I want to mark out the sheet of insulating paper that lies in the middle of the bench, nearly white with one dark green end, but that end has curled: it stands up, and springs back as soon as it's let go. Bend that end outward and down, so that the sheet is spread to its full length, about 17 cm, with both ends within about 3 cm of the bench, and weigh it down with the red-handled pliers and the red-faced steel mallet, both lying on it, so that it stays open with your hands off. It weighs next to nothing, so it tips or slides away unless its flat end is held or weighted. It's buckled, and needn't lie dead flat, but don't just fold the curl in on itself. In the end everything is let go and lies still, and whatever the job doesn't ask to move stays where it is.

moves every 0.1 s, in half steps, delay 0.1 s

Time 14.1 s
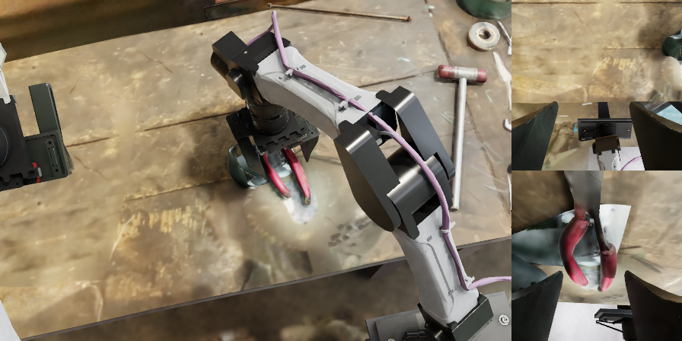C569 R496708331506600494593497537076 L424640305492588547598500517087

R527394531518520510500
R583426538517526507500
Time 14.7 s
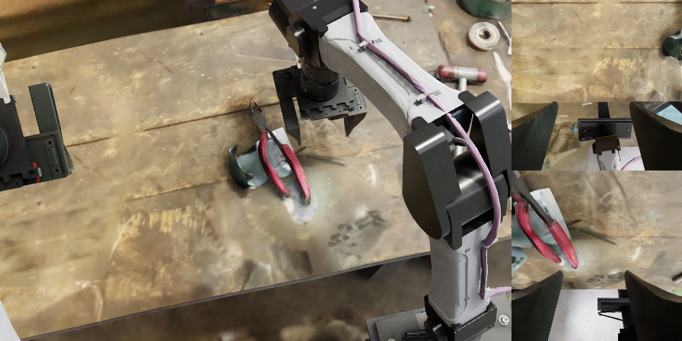C569 R516695339501600501599499515076 L424640305492588547598500517087

R665490539511522498500
R665488539511520498500
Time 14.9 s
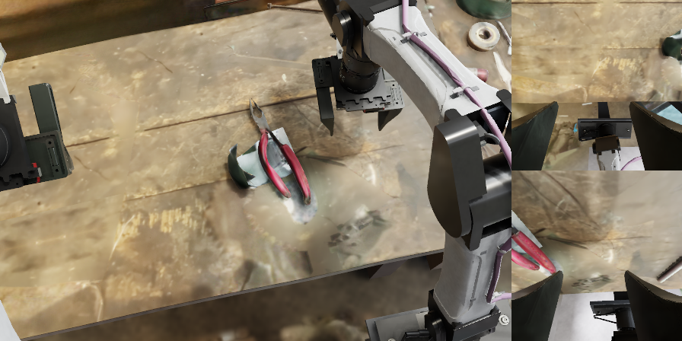C569 R530695342501600503600498505076 L424640305492588547598500517087

R665488539513518499500
R654490534510516500500
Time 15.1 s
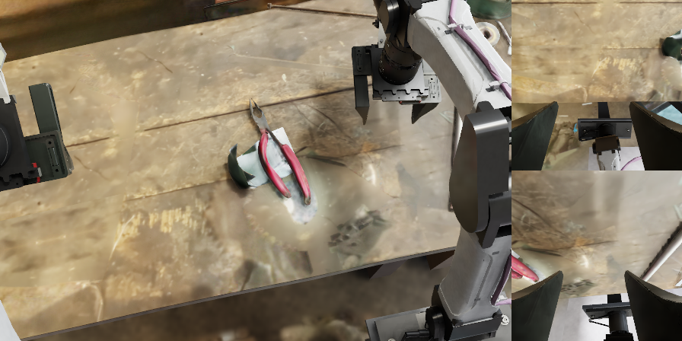C569 R544695346502600505600498496076 L424640305492588547598500517087

R647490531510514500500
R618490530510510500500
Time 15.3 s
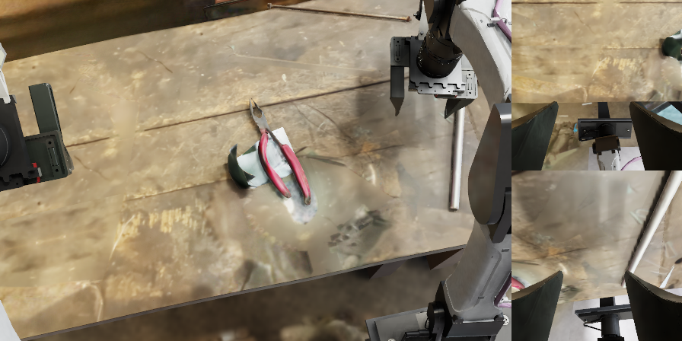C569 R558696348503600507599498488076 L424640305492588547598500517087

R598490534510508500500
R567492534507504500500
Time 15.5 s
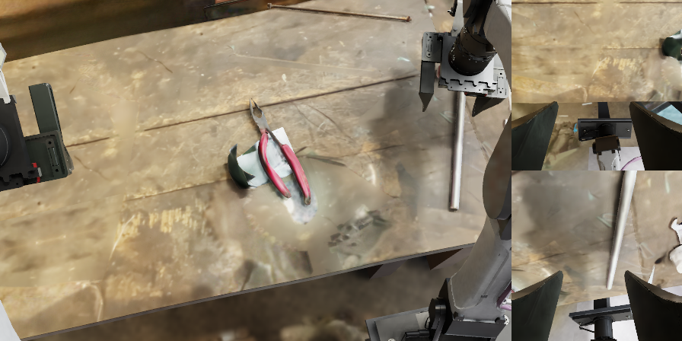C569 R568695349504600509598498483076 L424640305492588547598500517087

R548498529
R526498523
